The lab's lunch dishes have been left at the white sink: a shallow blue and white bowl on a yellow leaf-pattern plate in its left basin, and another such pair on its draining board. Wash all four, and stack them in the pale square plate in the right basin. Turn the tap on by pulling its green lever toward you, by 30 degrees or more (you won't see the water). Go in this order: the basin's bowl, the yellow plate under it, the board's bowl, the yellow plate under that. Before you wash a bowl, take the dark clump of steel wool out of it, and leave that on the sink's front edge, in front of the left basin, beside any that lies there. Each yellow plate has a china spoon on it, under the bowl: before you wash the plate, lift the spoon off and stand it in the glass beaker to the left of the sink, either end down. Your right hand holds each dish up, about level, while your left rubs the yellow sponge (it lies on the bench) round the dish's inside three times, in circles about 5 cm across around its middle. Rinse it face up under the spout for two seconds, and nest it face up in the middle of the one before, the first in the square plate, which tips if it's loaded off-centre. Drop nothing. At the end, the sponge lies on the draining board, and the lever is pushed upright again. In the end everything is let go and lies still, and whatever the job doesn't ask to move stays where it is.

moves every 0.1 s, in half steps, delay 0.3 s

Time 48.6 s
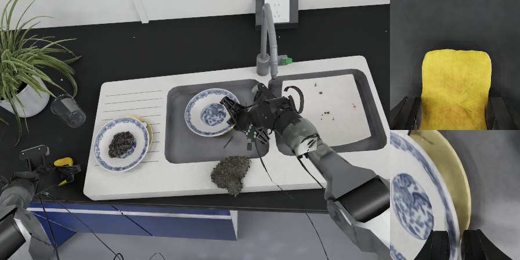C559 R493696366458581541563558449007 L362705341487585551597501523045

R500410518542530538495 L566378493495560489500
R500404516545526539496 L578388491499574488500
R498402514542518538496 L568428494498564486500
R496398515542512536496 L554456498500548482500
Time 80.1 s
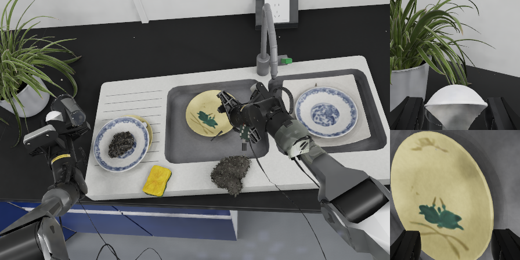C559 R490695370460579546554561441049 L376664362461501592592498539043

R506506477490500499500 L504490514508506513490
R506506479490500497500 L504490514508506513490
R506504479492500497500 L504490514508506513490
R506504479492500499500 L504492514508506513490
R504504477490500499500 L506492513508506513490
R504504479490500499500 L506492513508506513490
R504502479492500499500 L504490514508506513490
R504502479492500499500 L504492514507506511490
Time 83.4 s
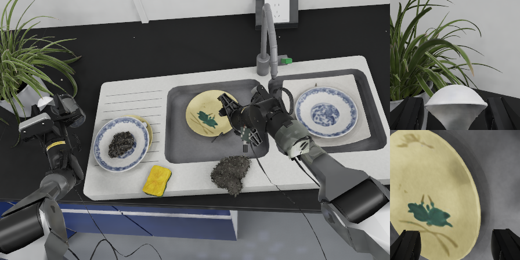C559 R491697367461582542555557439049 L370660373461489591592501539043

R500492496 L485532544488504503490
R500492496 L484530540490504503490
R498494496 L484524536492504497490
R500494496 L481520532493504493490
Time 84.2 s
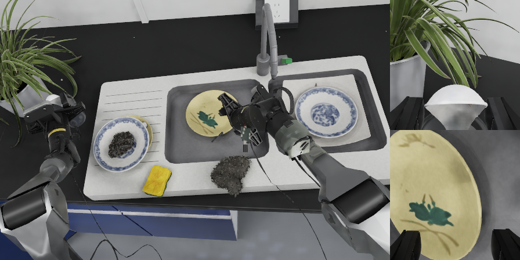C559 R491696367461582542555558439049 L364674384461511591592499540043

R500496496 L486492520504502500514
R500496498 L492486515507504507508
R498510498500500502500 L493484513509504511523
R496522498 L493484513507504511516
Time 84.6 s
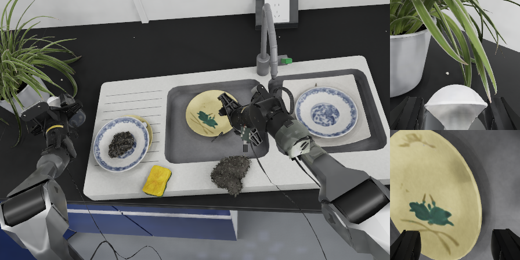C559 R491696367461582542555558439049 L362680386461523589589486543043

R494536503504502502500 L502476498508506515509
R491544505506502503500 L510466485510506519500
R489544505506502501500 L520466464509508523500
R486542504 L529460453509508529500
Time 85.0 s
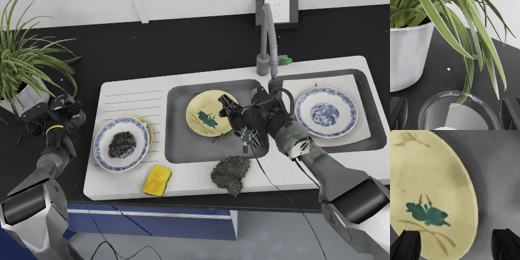C559 R491698367461582542554558439049 L361682386461525589589485544067

R488536501502500500481 L544456445506512532500
R490532499502500500481 L560454441499516530500
R492530499502500500470 L580444443491520527500
R494530499500498500479 L594438443485524524500
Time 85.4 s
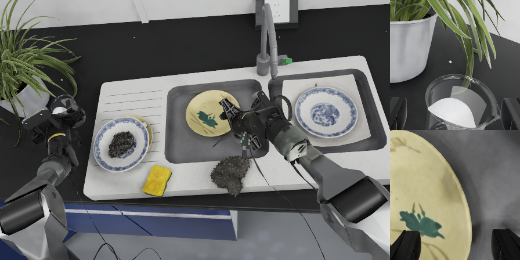C559 R491702368461580545552560439049 L364682380461525589589487543067

R494528497500498498480 L601452434472526519500
R494522499500498498489 L600470424465526512500
R496520498500498498494 L601494414456526507500
R496520496500498498494 L599510411452526503500
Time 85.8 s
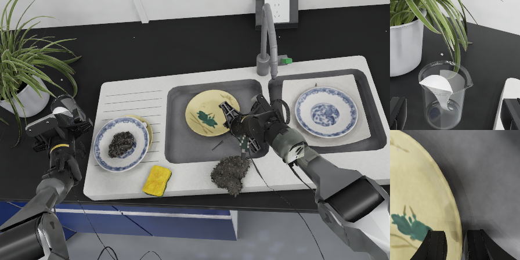C559 R490706368461580546552561440009 L377673366466529589593498536067

R491484505508502503494 L605522412448532506500
R485450514517504508494 L608530418449536508500
R485436514521508510494 L617536429451546511500
R485424514523510511495 L622542438453550511500
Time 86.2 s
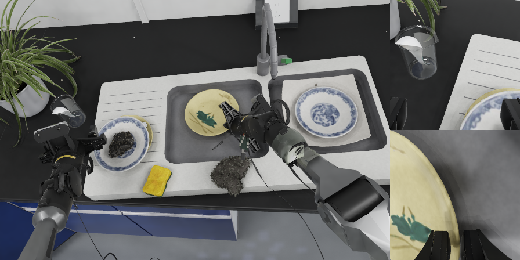C559 R490706368460579547551561440006 L395668349478550584597503524067

R487416513528510513495 L627548448455558511507
R488414515528510515495 L628548454457562511507
R491412513534512520496 L614564459459558511505
R491406511539514526496 L599584463461552510500
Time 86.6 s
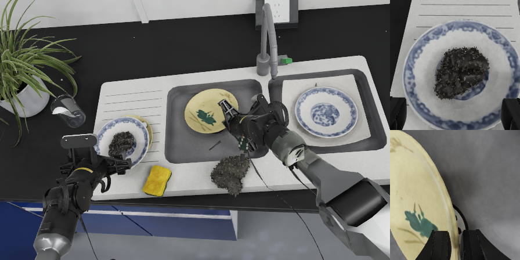C559 R489701369460576552547565441005 L416671334497570571600506498069

R491410507539510526496 L559582483473534511500
R491416505537508526496 L524578501485518510500
R489430507530502519496 L503558512491508509500
R487442509524500513496 L496542519495504509500
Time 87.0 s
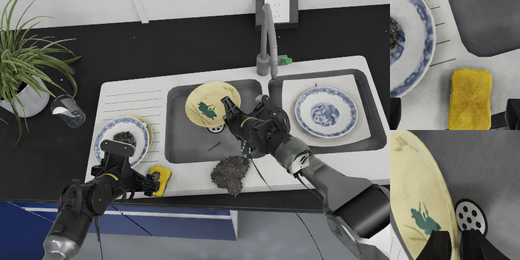C559 R490694369460567563537574444005 L435677326516582554594503467075

R483450512519498508496 L496532519495504509500
R483454512517496506496 L494532517495504509500
R483454510517496506496 L494532515493504509500
R483454510517496506496 L494532515493504509500
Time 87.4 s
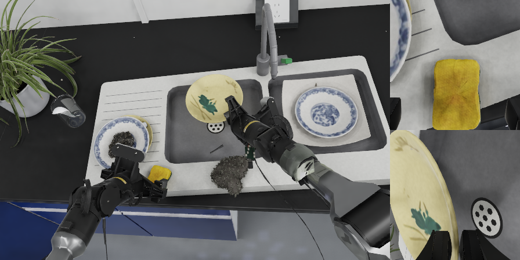C559 R491691368459560569530580449005 L437681325518584551593503463075

R483454510517496506496 L494532517493504509500
R483454510517496506496 L494532515493504509500
R483454510517496506496 L494532515493504509500
R483454510517496506496 L494530517495504509500
R481454510517496506496 L494530515495504509500
R481454510517496506496 L494530515495504509500
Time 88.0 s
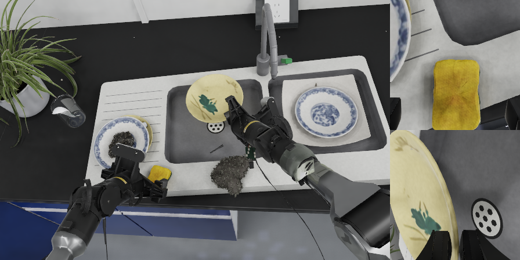C559 R491691368459560569530580449005 L437682325518584551593503463075

R481454510517496506496 L494532515493504509500
R483454510517496506496 L494530517493504509500
R483454510517496506496 L494530517495504509500
R483454510517496506496 L494530517495504509500
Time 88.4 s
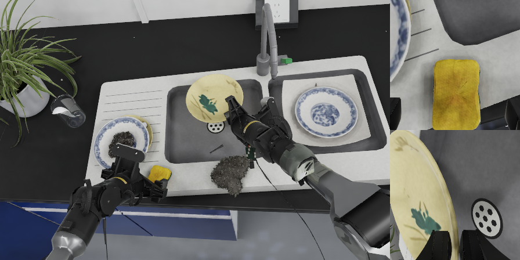C559 R491691368459559569530580449005 L437682325518584551593503463075

R483454510517496506496 L494530517495504509500
R481454510517494506496 L494530515495504509500
R481454510517494506496 L494530515493504509500
R481454510517494506496 L494530515493502507500
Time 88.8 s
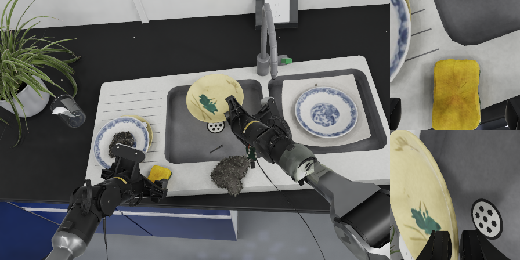C559 R491691368460559570530580449005 L437682325518584551593503463075

R481454510517496506496 L494530515493504507500
R483454510517496506496 L494530515493504509500
R483454510517496508496 L492530515495504509500
R483454510517496506496 L492530515493502509500
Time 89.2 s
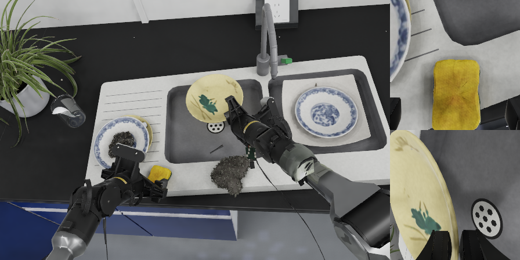C559 R491691368459559569530580449005 L437682325518584551593503463075

R483454510517496506496 L492530515493502509500
R494450501517496506496 L492530515493502509500
R505446491515498504496 L492530515493504509500
R525442471512498503496 L492530515495504509500
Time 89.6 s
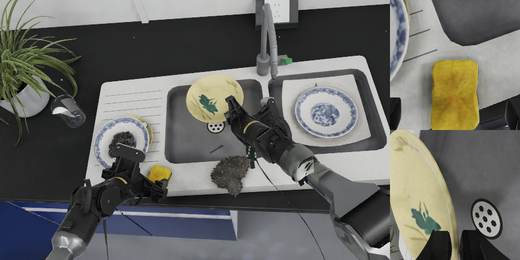C559 R491691368459559569530580449005 L438682325518584551593503463075

R540440457510498501496 L492530515493504509500
R552444444508500499496 L492530515493502509500
R558450441508500499496 L492530515493502509500
R557460437508500501496 L492530515493502509500
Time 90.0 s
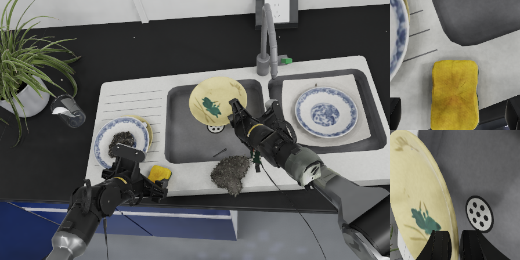C559 R495688363460561569531579448005 L438682325518584551593502463075

R557472435508500501496 L492530515493504509500
R559484433508500501496 L492530515495504509500
R557492433508502503496 L492530515495504511500
R557496433510502503496 L490530515493502509500
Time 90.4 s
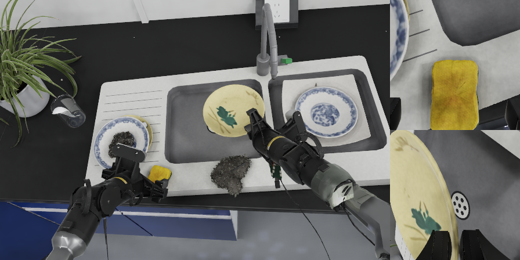C559 R506683350463563568532578446005 L438682325518584551593502463075

R557500431508502501496 L492530517493502509500
R559502431508502501496 L492530517495504509500
R559504431508504501496 L492530517495502509500
R557510435506504499496 L490530515493504511500
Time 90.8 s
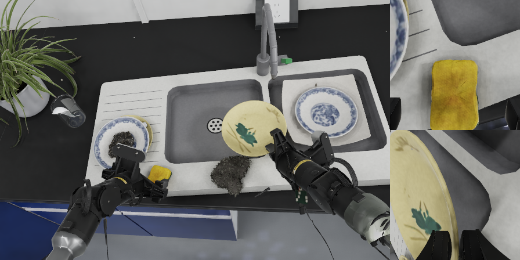C559 R517683335464564568531577444005 L438682325518584551593502463075

R553516438504504498496 L490530515493502509500
R540532457 L492530515493504509500
R527550473 L492530515493504511500
R511564493 L490530515493504511500
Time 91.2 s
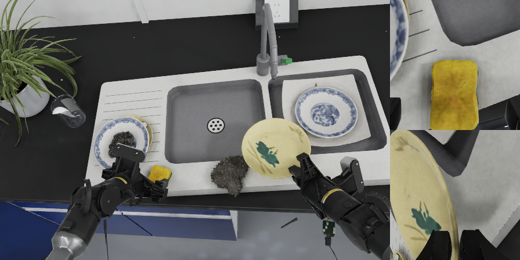C559 R529683320466563570529577444005 L438682325518584551593502463075

R501568506504500498496 L492530515493502509500
R496560515 L492530515493502509500
R494556517 L492530515493502509500
R495550507495496494514 L491552513491504509500
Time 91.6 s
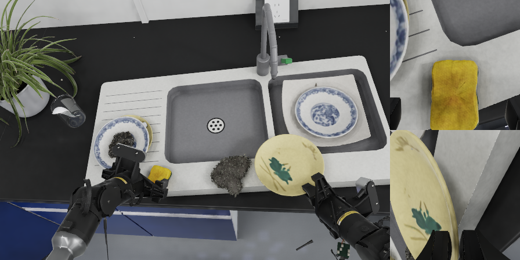C559 R535690313467564570529577443005 L438682325518584551593502463075

R496548500491496493508 L491574513489504509500
R496548498493496495512 L495594511489504509500
R496550502498496496506 L497604512489504507500
R494548505502496498500 L499594510492502505495
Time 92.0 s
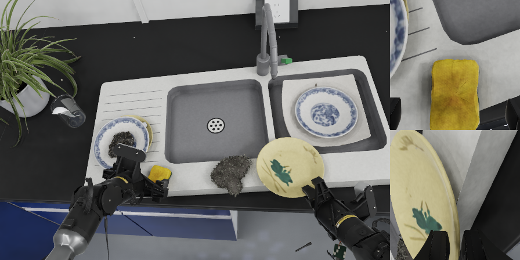C559 R535695313468562571527578444011 L437684325518585550593502463075

R493546507504496500500 L499580506494504505495
R494542505502496498492 L498554504496504504468
R494538503498496498492 L496536504497504506470
R496536500494496497484 L494530503495504507483
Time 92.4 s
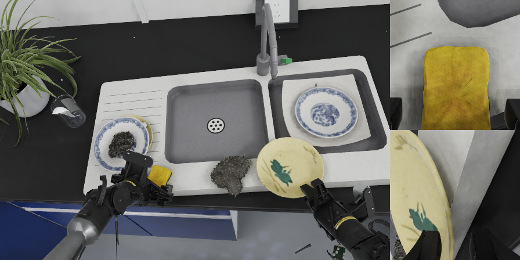C559 R535697314467560573526580446019 L437697326517587547593502463072

R498538496491498495488 L494530499493504507500
R499544494489498491495 L494530499493504507500
R499548492489496489495 L494530499493504507500
R501546492489496489495 L494530499493504507506
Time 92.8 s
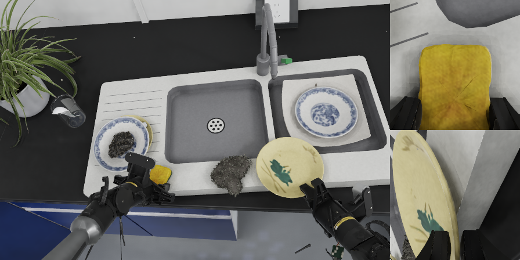C559 R534696315465555576524583450006 L438698326518586548593502463045

R501546492489496489495 L494530499493504507500
R501548492489496489495 L494530499493504507500
R494512503495496492495 L494504503495508507500
R489474513502496496495 L496478502496510504500
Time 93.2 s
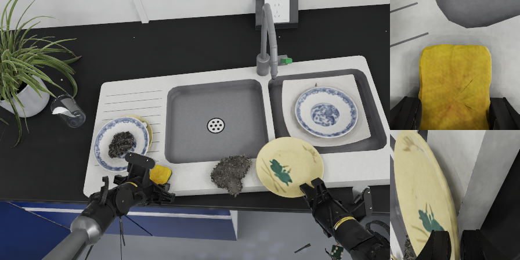C559 R534696315466555576523583450005 L438698326518586548593502463045

R479446514502492496495 L502434502494522503500
R468418518504490498495 L509388507498530500500
R437420529506484499495 L522346514502540498500
R410438538504478500495 L532328513502544496500
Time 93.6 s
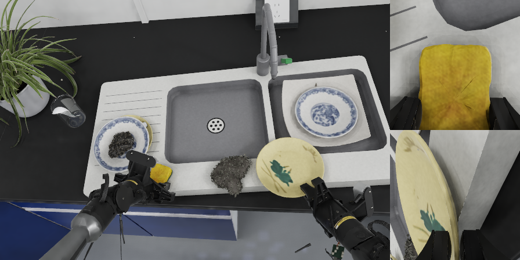C559 R534694315466556575524583449005 L438697327518587546591502459045

R382456545506474501496 L575352520501560494500
R367468551508474503496 L614380528499572492500
R361480552510474501496 L651432536499580490500
R363482551510474501496 L673466539499582490500
